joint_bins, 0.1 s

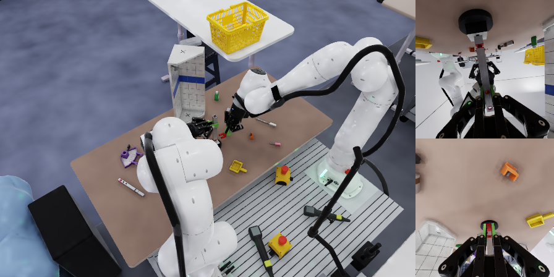R joints 11 0 26 -139 33 152 112, 416 -61 62, 4 35 -93, -99 16 1, 15. L joints -13 8 -6 -134 -92 106 -37, 429 15 160, -11 -98 -17, 99 -11 0, 19. Camera -274 578 1171, 50 -38 -78, -60 -80 0

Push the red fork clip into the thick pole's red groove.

128 129 128 129 126 129 130 0 128 128 128 128 128 128 128 1
